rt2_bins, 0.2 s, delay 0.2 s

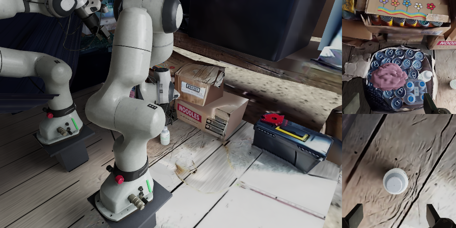R 413 -37 186, 11 7 -99, 48 -88 -1, 88. L 347 340 600, 48 0 -87, 1 -100 0, 88. Camera -296 -744 921, 61 56 -56, 68 -74 0

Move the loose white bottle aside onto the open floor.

0 128 128 129 128 128 128 0 128 128 128 128 128 128 0
